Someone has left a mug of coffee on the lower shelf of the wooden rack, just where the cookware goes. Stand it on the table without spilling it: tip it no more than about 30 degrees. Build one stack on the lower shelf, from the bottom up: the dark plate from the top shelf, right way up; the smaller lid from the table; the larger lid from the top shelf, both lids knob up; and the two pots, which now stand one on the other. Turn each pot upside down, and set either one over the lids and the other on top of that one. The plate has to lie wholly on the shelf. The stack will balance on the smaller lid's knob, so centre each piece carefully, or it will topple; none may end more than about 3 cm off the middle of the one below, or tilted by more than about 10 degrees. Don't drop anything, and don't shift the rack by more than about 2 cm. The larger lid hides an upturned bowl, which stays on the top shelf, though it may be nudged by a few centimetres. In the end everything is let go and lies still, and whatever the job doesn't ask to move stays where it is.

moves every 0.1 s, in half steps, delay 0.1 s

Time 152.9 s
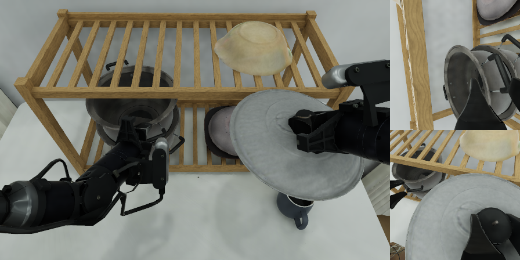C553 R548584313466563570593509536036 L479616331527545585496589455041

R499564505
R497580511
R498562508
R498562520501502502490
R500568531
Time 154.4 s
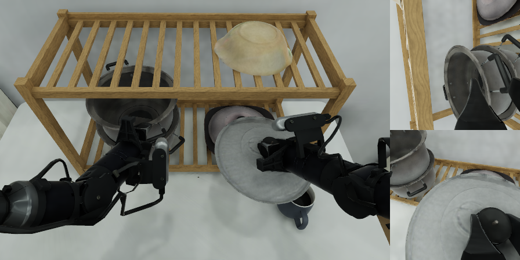C553 R545622328469561573594509533036 L479616331527545585496589455041

R501544541503506498490
R500546554505506497490
R497552565505506497490
R501536548506506499490
R501530553506506499490
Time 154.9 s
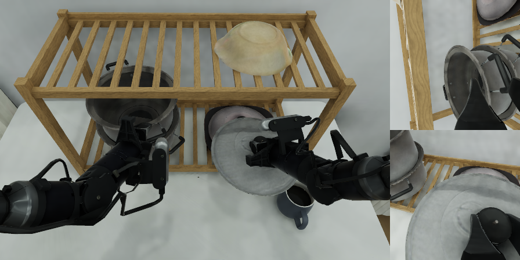C553 R544634337472561574595507530036 L479616331527545585496589455041

R503530563505506497490
R502536578504506495490
R503526556502506496490
R504520558502506496490
R505518567501506497490
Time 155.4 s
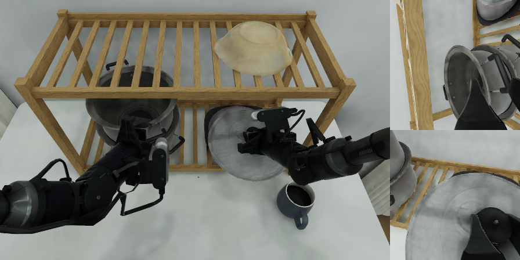C553 R542640350475560576596505528036 L479616331527545585496589455041

R503522580500506496490
R505518555498506497490
R507518554497504495490
R507516563494504494490
R507516578494504494490
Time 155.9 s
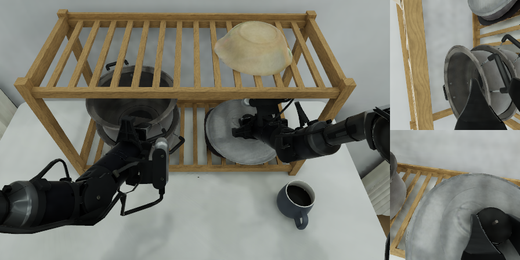C553 R542643364478561577597503526036 L479616331527545585496589455041

R508512556495504496490
R507526547495504496490
R509538542495504496490
R508542540495504496490
R508528525
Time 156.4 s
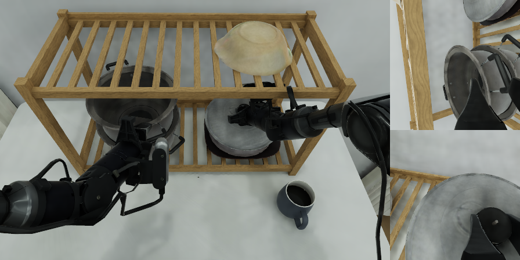C553 R541647377481563575597501524036 L479616331527545585496589455041

R509526511
R508528502
R509530499
R508522502
R507516503
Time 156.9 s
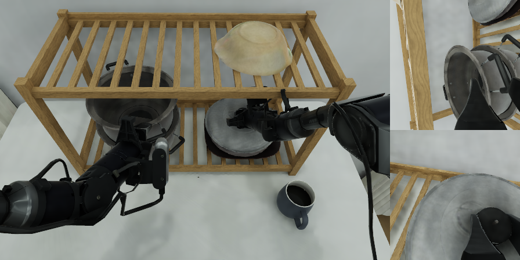C553 R542654378482565574597500523036 L479616331527545585496589455041

R505512504
R505508504
R505510504
R505512504
R505510504
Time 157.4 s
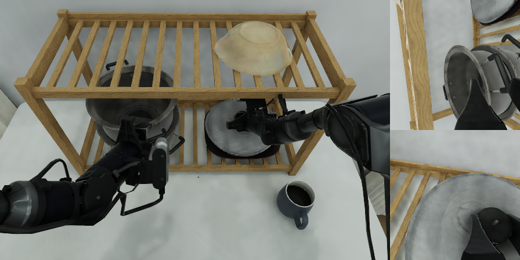C553 R542657378483565574597500523036 L479616331527545585496589455041

R507504503
R507500503
R505500501
R505500501
R505500501503500501526
R505500501502500499526
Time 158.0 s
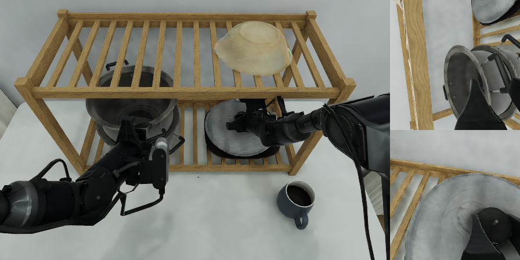C553 R542658379482564575597500523038 L479616331527545585496589455041

R504500500500500500522
R501506495
R501506495
R501506495
R501506495
R501506495
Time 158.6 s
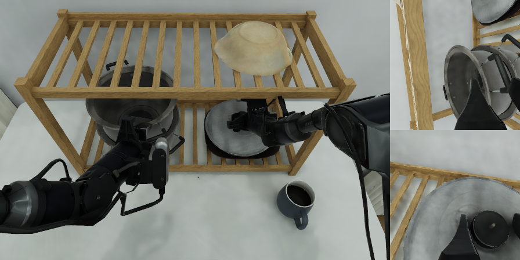C553 R542657380482563576597500523062 L479616331527545585496589455041

R500504496
R500504496
R501504497
hold
hold
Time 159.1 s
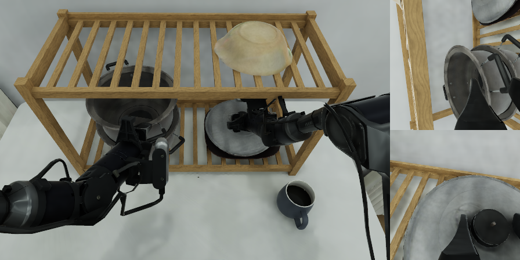C553 R542658379482564575597500523062 L479616331527545585496589455041

R504484484 L503510505506492499500
R507464468 L504520511511484498500
R511448452 L503532517518476499500
R511438444504498500500 L502536520520470498500
R510446450 L502528520519474496500
R511456444508496502507 L502520522519476496500
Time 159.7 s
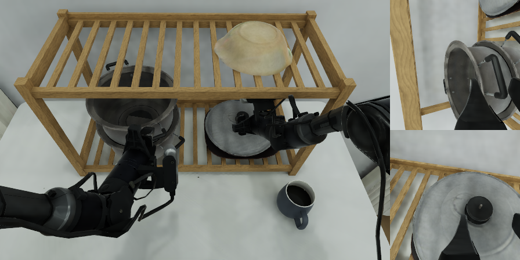C553 R545651372483565574597500523062 L480621333519538590500592461041

R514460438512492504507 L504520526519476496500
R514462431515492505500 L505520527519478496500
R519462430515490505506 L502516531514484496500
R522460431516490507506 L502512534511490498500
R524460432516490507500 L502508538509494499500
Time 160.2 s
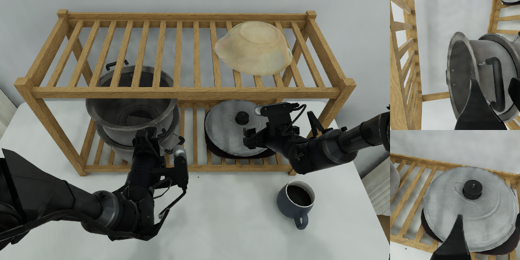C553 R549644356478560576596500528072 L481626338505527596507596473041

R528460434516492507506 L500506539509496499500
R532458437516492507506 L501504541506498499500
R533458438516490507500 L503504540506500499500
R540456441516490507507 L504504537507500500500
R543456444516490507507 L505506536
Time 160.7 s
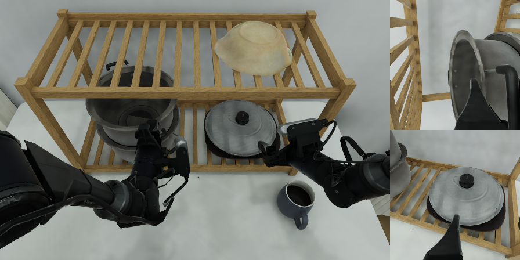C553 R556638342472554579595501532078 L481628344502524597508597476041

R545456447516490507500 L504506535
R551456458516492507507 L504502526
R558454468516492507507 L502504515
R551458476515492505500 L503504510
R554460482515490505506 L504506507501502502460
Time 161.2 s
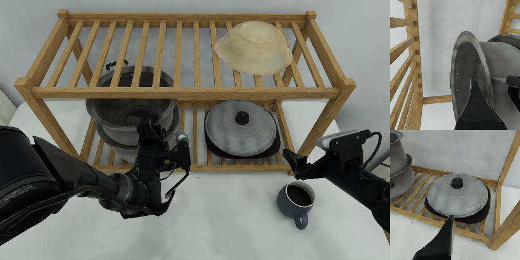C553 R570629332466544583593502537091 L481628349502521598509597479041

R561460485515490505506 L504504507501502502460
R557462489514492503500 L503504505501502502474
R551462495514492503500 L501514502496502500485
R549464496514492503500 L500518500493500497486
R533472501511494503500 L499502503493500497486
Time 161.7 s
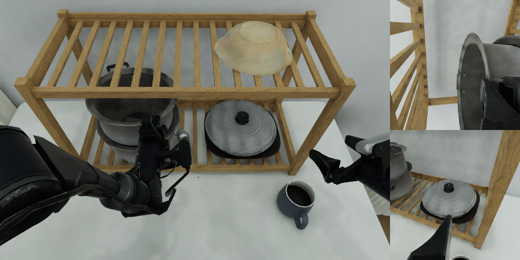C553 R582622328462537585591502540096 L481626350502518598507598482015

R514482501507496500500 L499482505
R504490502 L495466508
R503492505 L495454510
R503492505 L495456508
R501492506 L495452508504498495490
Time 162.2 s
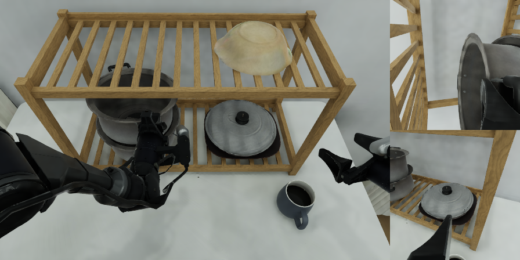C553 R585620328460535585591501542096 L481624351504523597505597477015

R501494506 L492446507507498496490
R502496503 L494446506507498496487
L494446506508496493488
L497456502508496493489
L496458500507496491490
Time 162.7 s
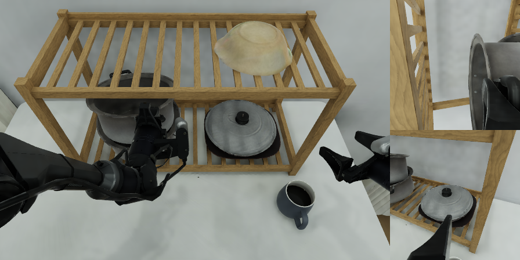C553 R585619328460534585591500542096 L481620352504523597503597477011

L496458500507496491490
L496456500505496490491
L496456500505496490492
L496456500507496491492
L496458500509496492492
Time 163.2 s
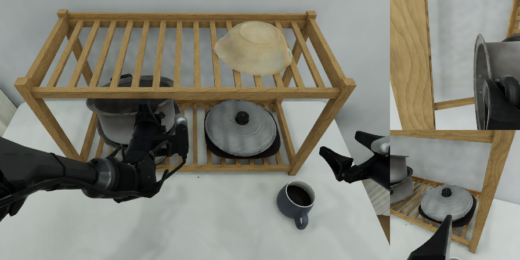C553 R585619328460534585591500542096 L481618352505524597504597475009

L496460500511496496492
L497462502511496496492
L494462501510496497492
L496462500510496497492
L497462502511496496492
L495464503511496498492
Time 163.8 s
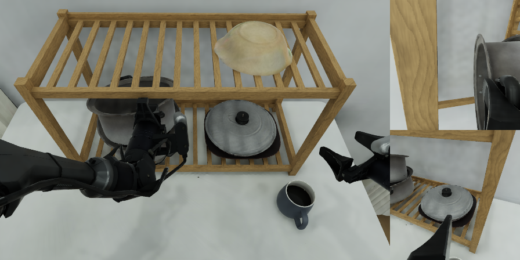C553 R585620328460534585591500542096 L481617352505525597507596475009

L495468503510498501492
L498470504511498503492
L498474504509500504492
L499478503509500504492
L499482503508500505492
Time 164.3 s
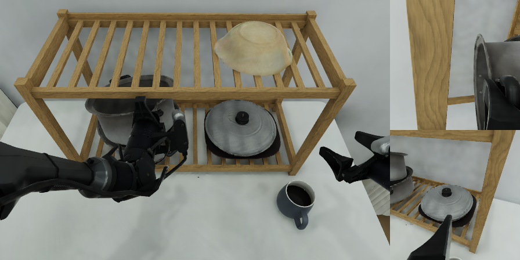C553 R585620328460534585591500542096 L480615352504524597509597476009

L502488503507500503492
L504492502
L505496501
L505498501
L503498501
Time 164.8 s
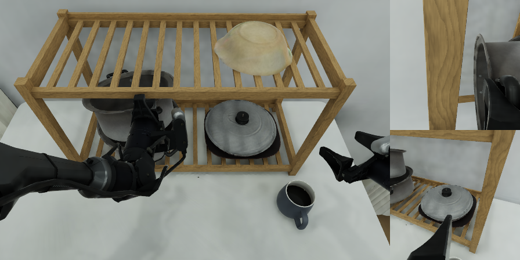C553 R585620328460534585591500542096 L480613352503521598508597479009

L503500501
hold
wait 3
L497494476499510503492
L495484452500520504492
L487478428497528507492
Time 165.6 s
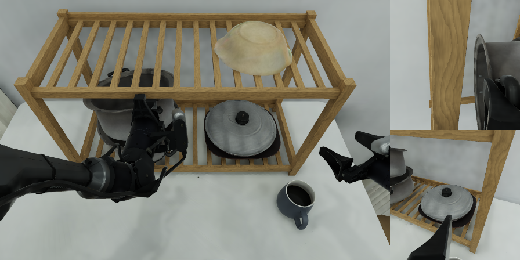C553 R585620328460534585591500542096 L480612350506520598506598480009

L487476419494532506492
L492490440493524504492
L488492442492524502492
L482490434489526502492
L482494446489520502492
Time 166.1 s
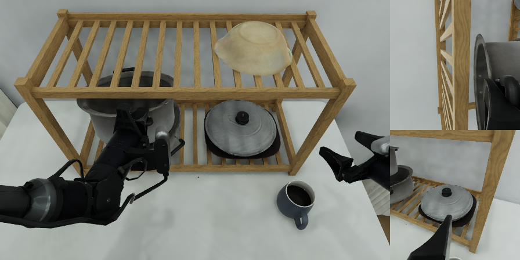C553 R585620328460534585591500542096 L478606338521520596500598479009

L478490443486520499492
L472484438483522499492
L475490447485518498492
L475482438478520494492
L467470426472522491492
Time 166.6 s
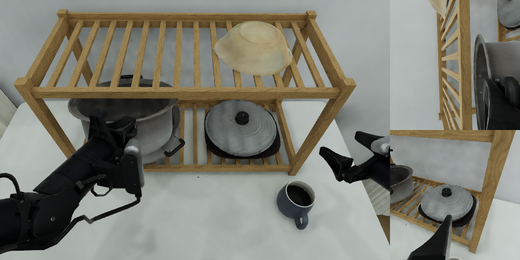C553 R585620328460534585591500542096 L474599325538526589498596473009

L465458418461518486492
L468456419453514484492
L477460434449504481492
L484460446449496477492
L488466461448486475492
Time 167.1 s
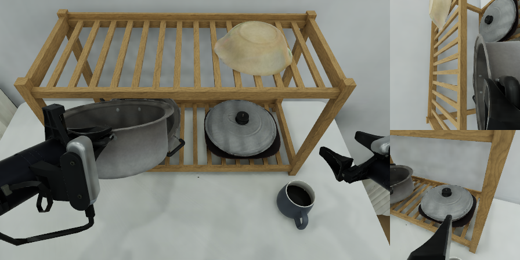C553 R585620328460534585591500542096 L468588311551540576504587452009

L487474470449482477492
L494482474450480479492
L500488477451478476492
L505496481451476476492
L508504486449474477492
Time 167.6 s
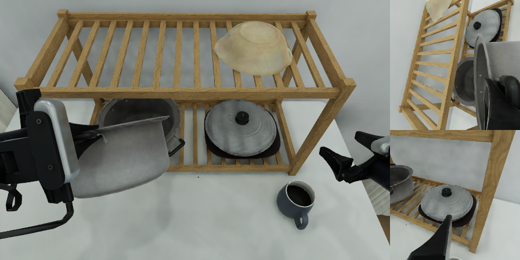C553 R585620328460534585591500542096 L467580306549554569521569431009

L515518491450474479492
L519528493448472480492
L522536498450470479492
L523542500449468477492
L527548502451468476492
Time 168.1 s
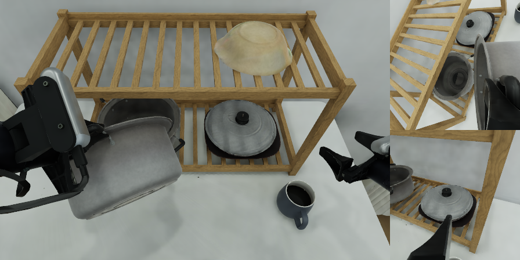C553 R585620328460534585591500542096 L470581306546564562542546422009

L530552503451466476492
L533554504452466475492
L534554503453464472492
L536554506456464470492
L540552509457464467492
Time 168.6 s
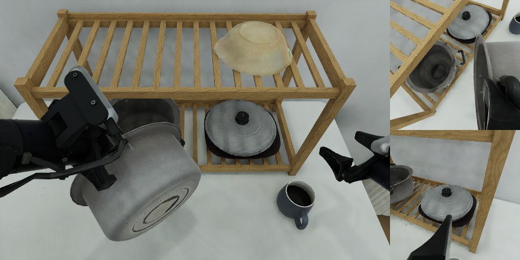C553 R585620328460534585591500542096 L474588308543571555560522423009

L542552508458464465492
L544556507460462464492
L543560505460460461492
L543562505460460461492
L544562507462460460492
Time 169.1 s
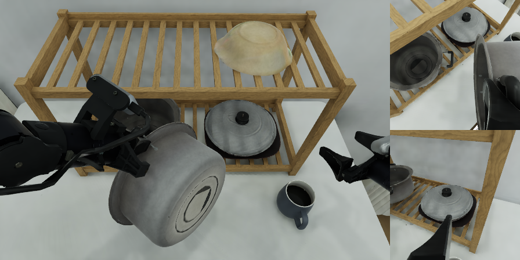C553 R585620328460534585591500542096 L483597312547571552578494437009

L543560509464460459492
L543560509464460456492
L541558510468460454492
L540556513470460453492
L540554516471458452492
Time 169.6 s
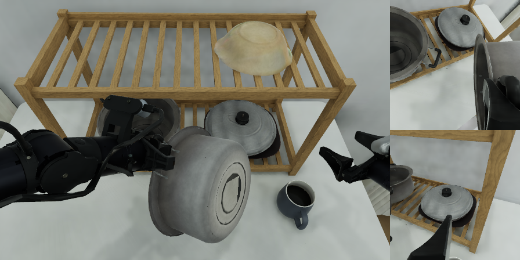C553 R585620328460534585591500542096 L492607316553566552584468456009

L537554520474458453492
L536552521476458452492
L533552524479458450492
L534550526481458449492
L535548531486460450492
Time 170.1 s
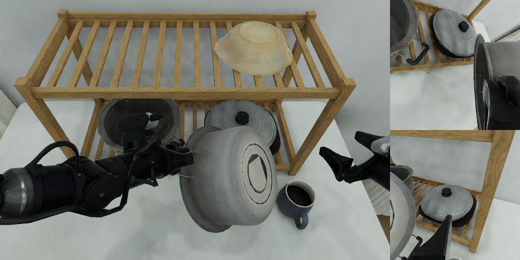C553 R585620328460534585591500542096 L501617320559555559578443476009

L534546533486458450492
L533544539488458449492
L530542543491456450492
L529532553495456449492
L528524558497456448492
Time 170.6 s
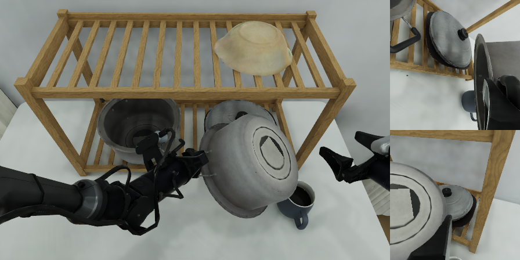C553 R585620328460534585591500542096 L510628326558541571564424492009

L525518565498454450492
L521514567499452452492
L518514569500452453492
L514514571500452453492
L508512572501452455492
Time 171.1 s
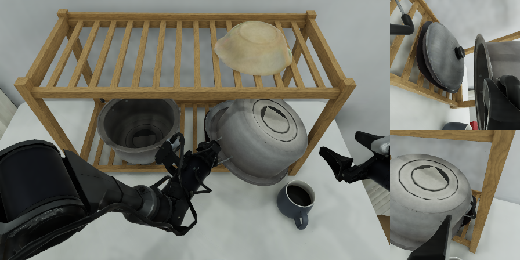C553 R585620328460534585591500542096 L517633338545525586544410503009

L506510569500456458492
L499506549500466465492
L499504540499470468492
L500502535499474471492
L500502535499476471492
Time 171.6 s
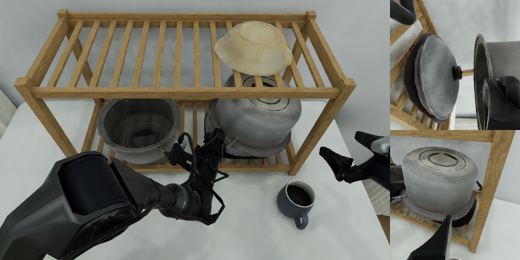C553 R585620328460534585591500542096 L520637350528515595527404507009

L500500531499478475492
L496500521499482479492
L494500517499484482492
L496500516499486482492
L499498517499486482492
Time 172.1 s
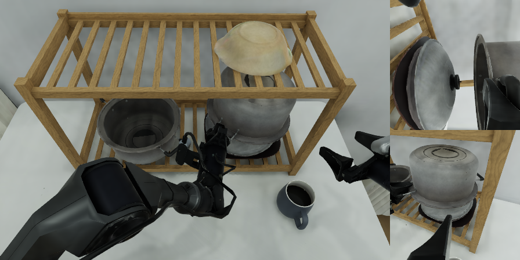C553 R585620328460534585591500542096 L521638355519512598518402509009

L499498517499486479492
L499498517500486481492
L496498512500490484492
L495496508499494487492
L497496502497496488492
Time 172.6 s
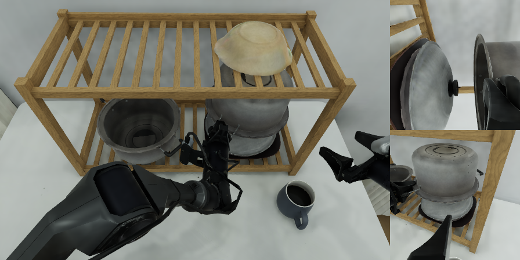C553 R585620328460534585591500542096 L521639358513510599513401509009

L497496502497496488492
L497496502497496488492
L497496502498496489492
L498496501498498489492
L498496501499498491492
hold
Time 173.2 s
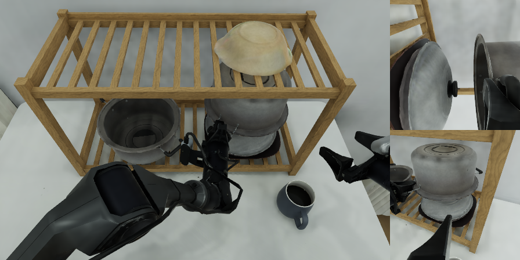C553 R585620328460534585591500542096 L521639358512511599509401510009

hold
L501496502
L501496502
hold
hold
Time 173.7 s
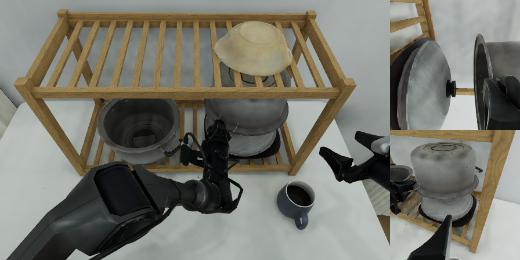C553 R585620328460534585591500542096 L521638358511511599507401510009

hold
L501522497498500501492
L500544496497500502492
L499562494494502501492
L500576493492502502492
L500568493492502502492
L501554495495502503492
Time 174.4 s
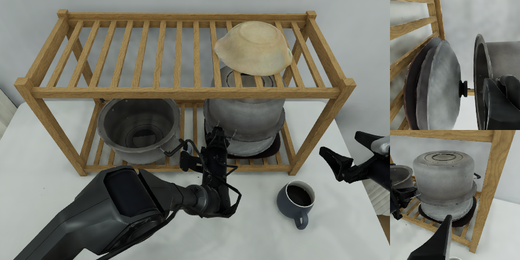C553 R585620328460534585591500542096 L520645357511513599507401512009

L502540496
L505532497
L503530498498502501492
L503530498
L502530496498502501492
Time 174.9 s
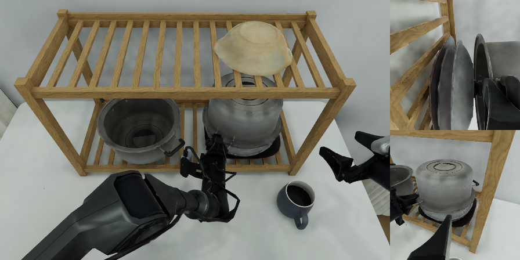C553 R585620328460534585591500542096 L520653357510515598508401514009

L502530496
L501528497
L502528499498502501492
L502528499
L502528499
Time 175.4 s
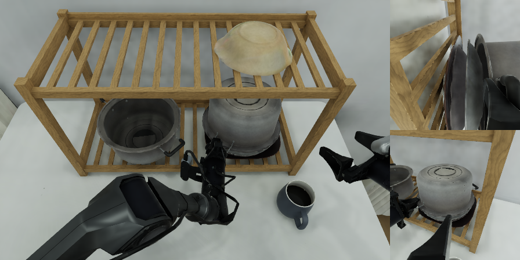C553 R585620328460534585591500542096 L520658357511516598507401515009

L501528497
L499526498
L499526498502502503492
L499526498
L499524498505502504492
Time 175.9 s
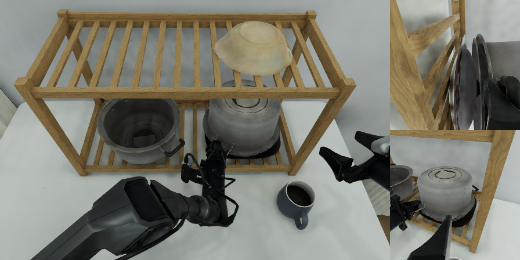C553 R585620328460534585591500542096 L521661357511515598507401515009

L496524498505502504492
L496524498507502503492
L496524498507502503492
L496522498505500504492
L493518497502500508492
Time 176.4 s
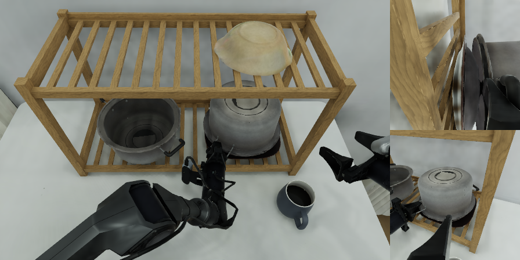C553 R585620328460534585591500542096 L521663357511512599505401511009

L492518495502500508492
L491518493502500508492
L491516493501500509514
L492516495500500507500
L492516495500500507500
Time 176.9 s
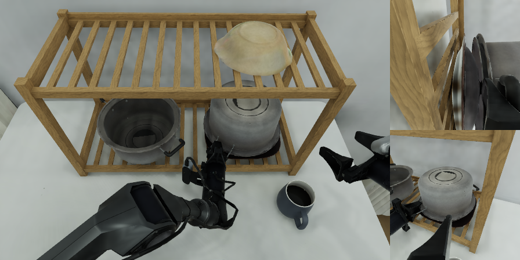C553 R585620328460534585591500542096 L521662357511509599505401509016

L494522494497500507492
L494522494494500506491
L495520496496500505495
L495516496
L496514498
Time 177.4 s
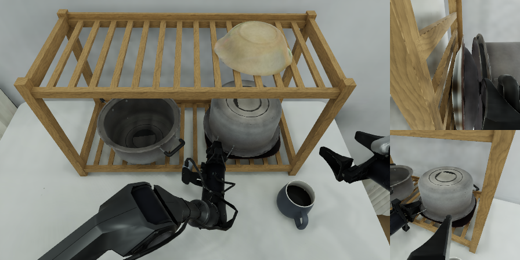C553 R585620328460534585591500542096 L521663357511509599506401508014

L496512498
L498510497497500502512
L499510498497500502512
L499508498497502502506
L499506498
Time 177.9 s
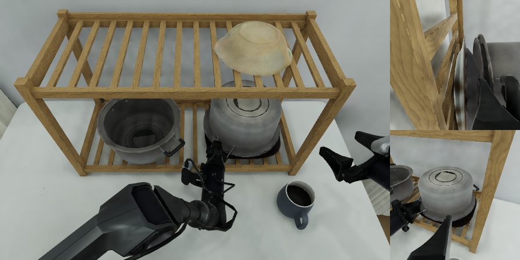C553 R585620328460534585591500542096 L521663357511509599508401508024

L500506500
hold
L495500484492500498500
L487500463487500498500
L482500446483500499500
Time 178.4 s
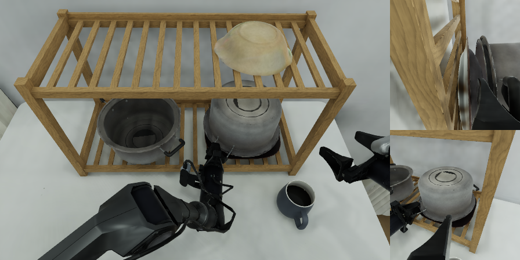C553 R585620328460534585591500542096 L519664355511511599509401510025

L482500439481500500500
L468486442479498508505
L455474448477496516505
L444458466476494526500
L442452481476494533500
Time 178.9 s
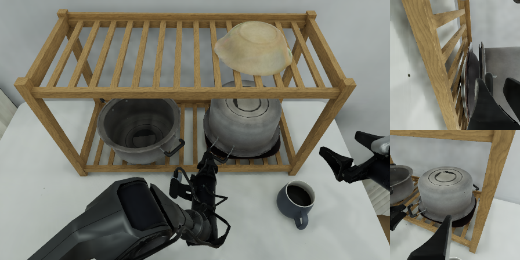C553 R585620328460534585591500542096 L512660344508523597516404521029

L439448488476494538500
L437448491476492538500
L435450492477492539500
L434452491475492540500
L437454491476492538500
